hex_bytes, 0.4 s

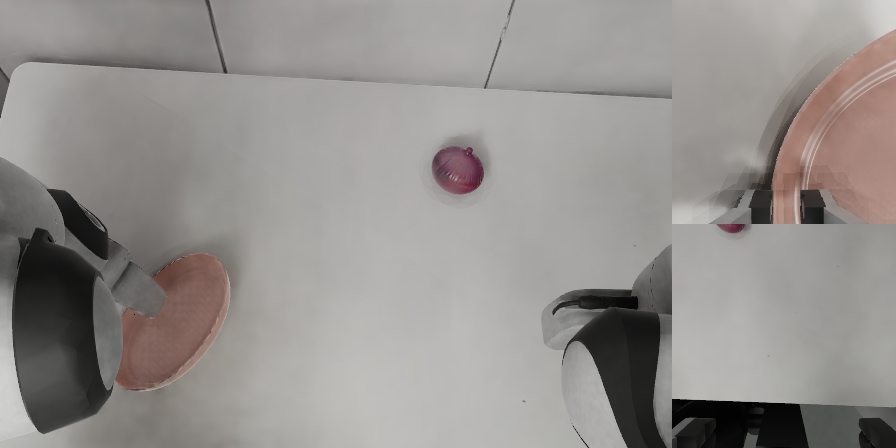R 287 715 155, 1 100 -5, 100 -1 -2, 78. L -278 994 276, 39 90 -22, 79 -44 -43, 15. Camera 1015, 0 93 36, 100 0 0

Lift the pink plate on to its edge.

800800800800800800000802808801800800800D4B
